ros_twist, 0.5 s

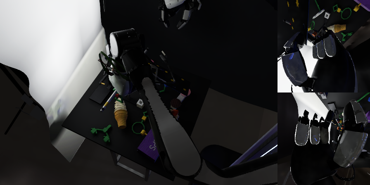R 429 -293 200, -12 56 -82, -98 -21 0, 31, tips 36 99 71, 38 44 76, 22 74 7, 37 72 -7, 50 71 -23. L 461 0 237, 6 -89 -45, 20 45 -87, 2, tips 26 -84 73, 25 -54 75, 19 -76 9, 34 -74 0, 49 -77 -18. Camera 273 443 832, 21 -50 -84, -92 -40 0

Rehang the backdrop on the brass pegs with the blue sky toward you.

right_twist: {linear: {x: 0.000, y: 0.000, z: 0.000}, angular: {x: 0.00, y: 0.00, z: 0.00}}
right_gripper: {position: 0.035}
right_thumb: {thumb_x: 0.000, thumb_y: 0.000, thumb_z: 0.000}
right_index: {index_x: 0.000, index_y: 0.000, index_z: 0.000}
right_middle: {middle_x: 0.000, middle_y: 0.000, middle_z: 0.000}
right_ring: {ring_x: 0.000, ring_y: 0.000, ring_z: 0.000}
right_little: {little_x: 0.000, little_y: 0.000, little_z: 0.000}
left_twist: {linear: {x: -0.064, y: 0.019, z: -0.043}, angular: {x: -0.25, y: 0.40, z: 0.55}}
left_gripper: {position: 0.000}
left_thumb: {thumb_x: 0.000, thumb_y: 0.000, thumb_z: 0.000}
left_index: {index_x: 0.000, index_y: 0.000, index_z: 0.000}
left_middle: {middle_x: 0.000, middle_y: 0.000, middle_z: 0.000}
left_ring: {ring_x: 0.000, ring_y: 0.000, ring_z: 0.000}
left_little: {little_x: 0.000, little_y: 0.000, little_z: 0.000}
